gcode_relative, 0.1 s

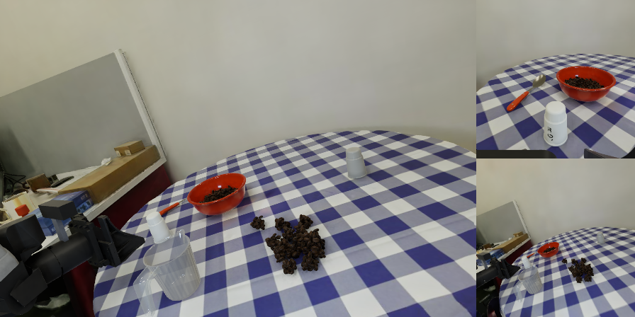R 421 162 52, 99 -3 -13, -3 -100 0, 69. Camera 140 -404 339, 76 57 -31, 49 -82 -30

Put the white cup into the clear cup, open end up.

G91 G1 X1.7 Y1.1 Z-2.3 A0.0 B0.0 C0.0 S70.0
